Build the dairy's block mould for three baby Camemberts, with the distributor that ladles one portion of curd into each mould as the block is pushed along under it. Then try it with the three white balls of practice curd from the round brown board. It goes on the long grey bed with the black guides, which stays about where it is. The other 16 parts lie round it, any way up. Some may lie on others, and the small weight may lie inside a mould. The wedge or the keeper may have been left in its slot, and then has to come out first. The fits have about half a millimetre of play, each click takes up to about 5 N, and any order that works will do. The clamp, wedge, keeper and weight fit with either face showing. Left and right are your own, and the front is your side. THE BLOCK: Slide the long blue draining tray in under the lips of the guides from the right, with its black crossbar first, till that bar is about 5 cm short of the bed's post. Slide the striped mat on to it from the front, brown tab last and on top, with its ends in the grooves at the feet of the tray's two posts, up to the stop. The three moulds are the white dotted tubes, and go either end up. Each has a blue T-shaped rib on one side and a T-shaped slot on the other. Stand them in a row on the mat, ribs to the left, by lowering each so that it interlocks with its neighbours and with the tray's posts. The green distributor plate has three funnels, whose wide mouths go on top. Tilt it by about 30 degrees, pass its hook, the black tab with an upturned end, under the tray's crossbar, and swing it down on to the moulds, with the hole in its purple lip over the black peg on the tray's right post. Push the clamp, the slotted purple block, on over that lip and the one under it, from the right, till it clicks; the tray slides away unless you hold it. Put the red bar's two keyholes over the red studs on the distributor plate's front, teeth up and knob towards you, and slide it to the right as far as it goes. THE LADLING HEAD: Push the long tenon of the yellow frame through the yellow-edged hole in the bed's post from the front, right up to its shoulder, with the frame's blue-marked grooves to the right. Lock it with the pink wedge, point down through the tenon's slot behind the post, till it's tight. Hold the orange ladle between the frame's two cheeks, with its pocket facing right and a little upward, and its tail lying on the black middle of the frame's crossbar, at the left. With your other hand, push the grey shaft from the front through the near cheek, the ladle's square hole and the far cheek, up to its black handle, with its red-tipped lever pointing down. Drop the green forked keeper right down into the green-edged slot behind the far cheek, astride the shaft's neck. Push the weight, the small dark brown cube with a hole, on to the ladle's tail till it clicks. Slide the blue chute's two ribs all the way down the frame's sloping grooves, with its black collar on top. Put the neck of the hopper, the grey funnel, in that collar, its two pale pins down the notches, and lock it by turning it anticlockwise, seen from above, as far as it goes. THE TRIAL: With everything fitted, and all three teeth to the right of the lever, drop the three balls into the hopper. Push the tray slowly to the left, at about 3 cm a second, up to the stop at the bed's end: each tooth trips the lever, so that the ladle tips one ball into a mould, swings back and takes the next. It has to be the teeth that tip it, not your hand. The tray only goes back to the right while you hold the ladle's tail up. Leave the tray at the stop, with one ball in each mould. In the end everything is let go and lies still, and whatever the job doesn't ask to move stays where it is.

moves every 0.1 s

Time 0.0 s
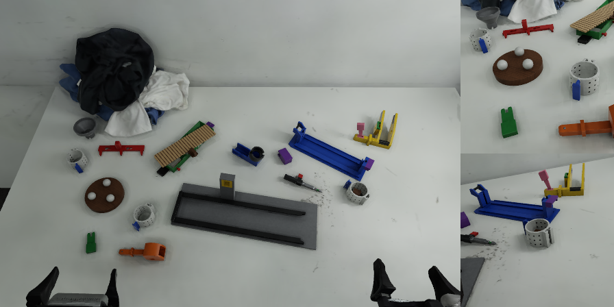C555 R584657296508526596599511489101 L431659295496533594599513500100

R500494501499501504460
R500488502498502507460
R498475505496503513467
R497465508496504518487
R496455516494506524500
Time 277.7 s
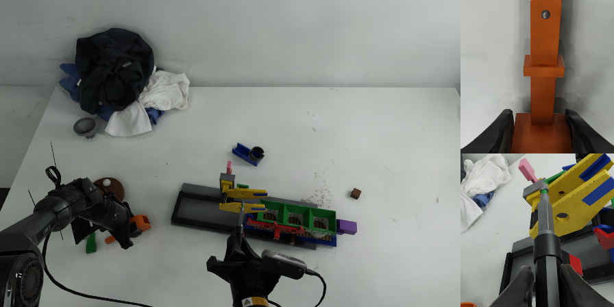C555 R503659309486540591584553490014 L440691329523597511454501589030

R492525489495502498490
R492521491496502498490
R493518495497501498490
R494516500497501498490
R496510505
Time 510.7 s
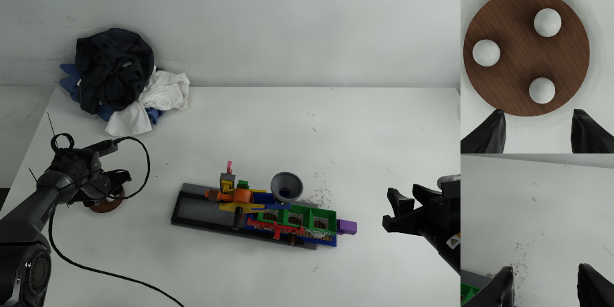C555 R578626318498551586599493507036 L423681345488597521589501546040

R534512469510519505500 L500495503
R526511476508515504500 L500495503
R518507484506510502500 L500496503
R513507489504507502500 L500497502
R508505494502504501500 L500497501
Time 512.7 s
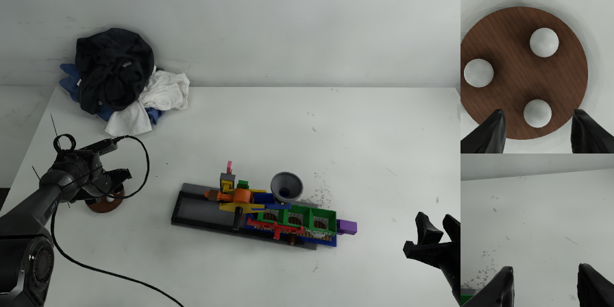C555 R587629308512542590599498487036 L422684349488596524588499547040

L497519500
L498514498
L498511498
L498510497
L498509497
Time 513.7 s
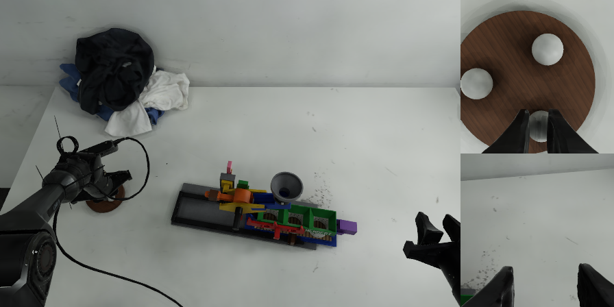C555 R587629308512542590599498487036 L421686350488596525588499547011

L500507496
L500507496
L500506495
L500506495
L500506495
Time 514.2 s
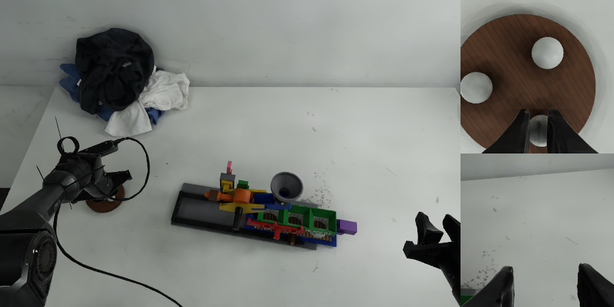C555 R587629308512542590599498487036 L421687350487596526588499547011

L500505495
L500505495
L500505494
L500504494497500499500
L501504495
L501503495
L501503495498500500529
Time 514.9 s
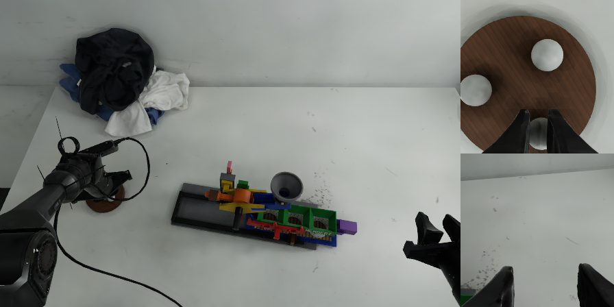C555 R587629308512542590599498487036 L421688350487596526588499547016

L501503495498500500529
L501501497499500500517
L501492504
L501492504
L501493504
L501493504
L501493504
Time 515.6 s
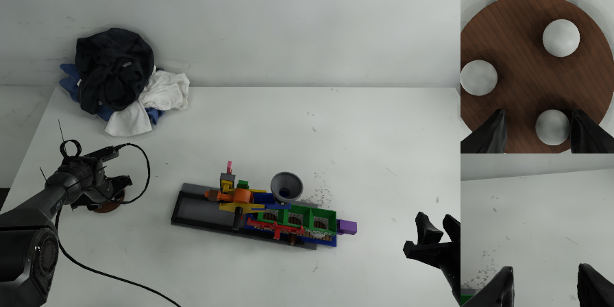C555 R587629308512542590599498487036 L420690348487597521588501547039

L501494503
L500494504
L501495504
L501496503
L500498503
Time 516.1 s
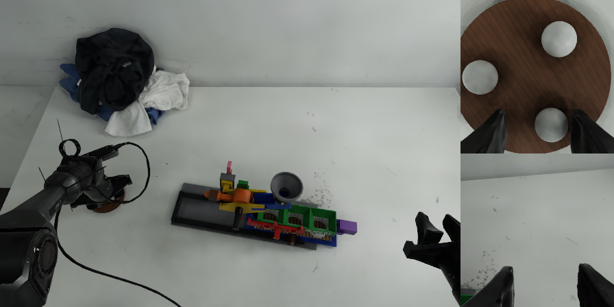C555 R587629308512542590599498487036 L421689348487597522588501547039

L500499502
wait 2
L501496499
L502493496499500500500
L503488495
L503485494
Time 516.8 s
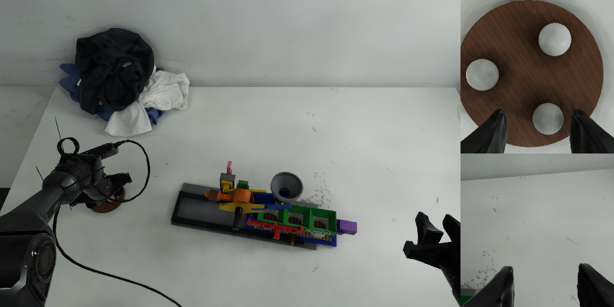C555 R587629308512542590599498487036 L421686348487596523588501547039

L503484494
L503484494
L503484494499501499500
L503484495
L503489496
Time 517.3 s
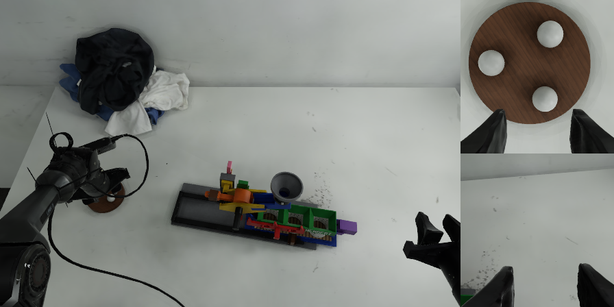C555 R587629308512542590599498487036 L422679347487596523588500547039

L501495497
L501500497
L501501497
L501501497
L501501498
L500501498
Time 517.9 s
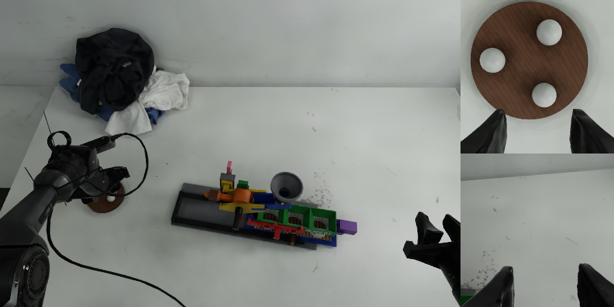C555 R587629308512542590599498487036 L422678346488597523588500547039

hold
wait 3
L500505502
L500510505
L499514505
L497517506500499500500
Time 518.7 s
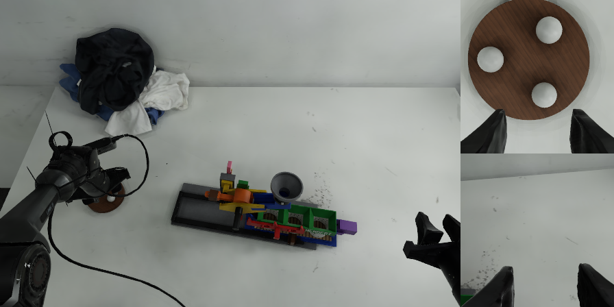C555 R587629308512542590599498487036 L422680346488597522589501546039

L497517507
L496518506
L497518505
L497519504
L497517503
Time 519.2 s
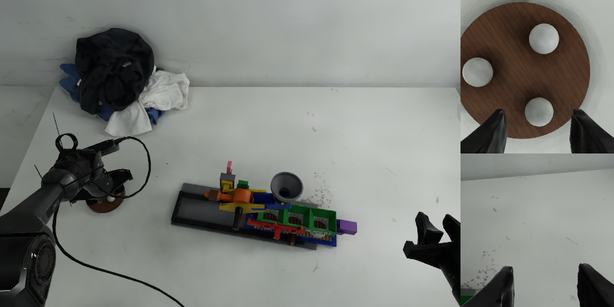C555 R587629308512542590599498487036 L422685348488597522589500546039

L497516502
L497512501
L497510501
L497508501
L497508500
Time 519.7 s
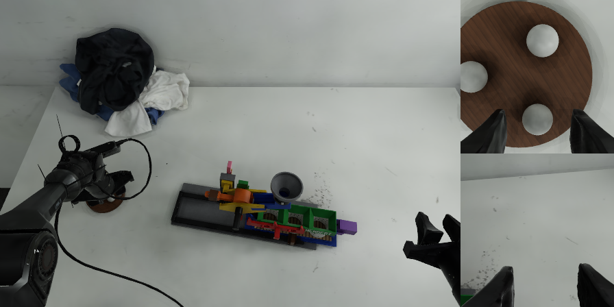C555 R587629308512542590599498487036 L422687349488597522589500546039

L497507500500499500470
L497507500500499500470
L497506500500499500483
L498504499499499500494
L498504499499499500494
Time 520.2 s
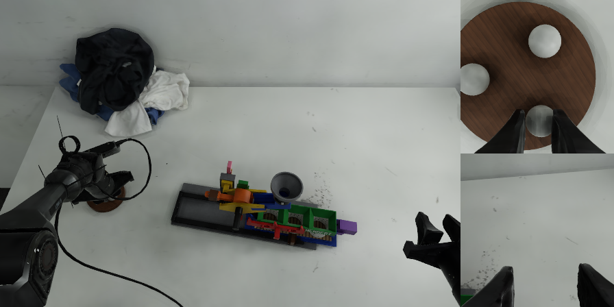C555 R587629308512542590599498487036 L422687349488597523588499547016

L498504499499499500494
L498504499
L498504499
L498504499
L498504499
L498504499
L499504499
L499504499
L498504499
L498504499499500501524
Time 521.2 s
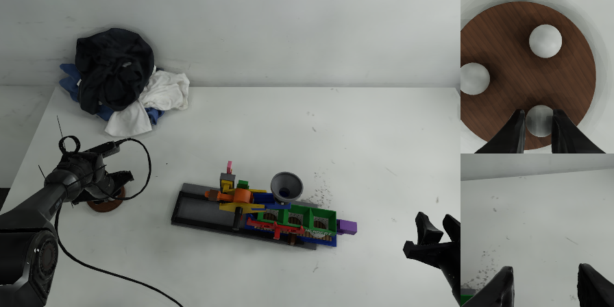C555 R587629308512542590599498487036 L422687349488597523588499547020

L499504499499500501524
L499503499499500501515
L500498500
L500496501
L501496501
L501496501
L501496501
L501496501
L501497501
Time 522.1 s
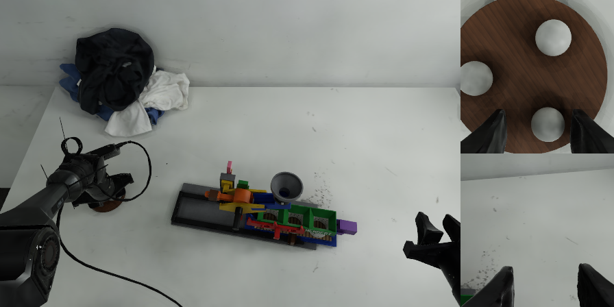C555 R587629308512542590599498487036 L421689349487597521588501548039

L500497501
L500498501
hold
L501496498
L502493496499501500500
L502488495
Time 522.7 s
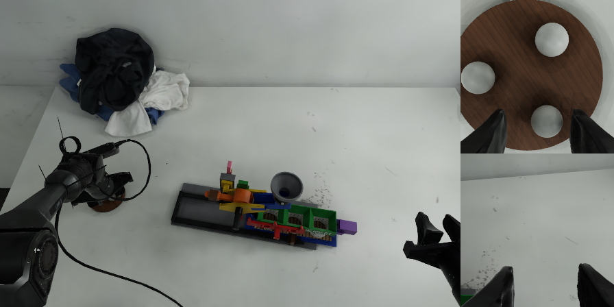C555 R587629308512542590599498487036 L421687348487597522588501548039

L503486494
L503484495
L504483496
L505483496
L506483495
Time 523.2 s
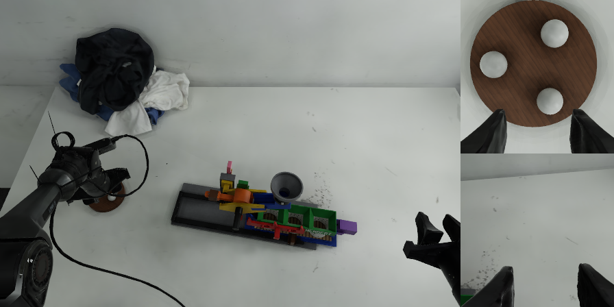C555 R587629308512542590599498487036 L422680347487597522588501548039

L505489497
L504495498
L504499499
L504500499
L504500499
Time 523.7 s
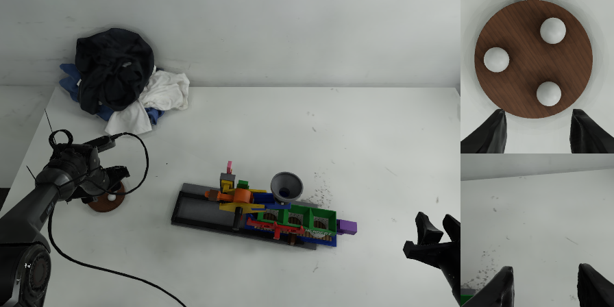C555 R587629308512542590599498487036 L422678346487597521588502548039

L503500499
L503500500
hold
hold
hold
